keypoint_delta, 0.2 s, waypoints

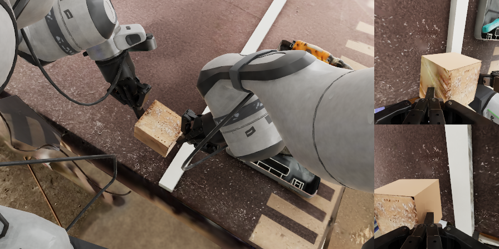R 66 732 349, -54 83 13, 67 52 -53, 0. L -40 720 411, 40 83 -39, 77 -54 -35, 0. Camera 847, 9 88 47, 99 -11 0

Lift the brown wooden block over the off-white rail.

R519484491493492504493494505 L551495470508493499508495497
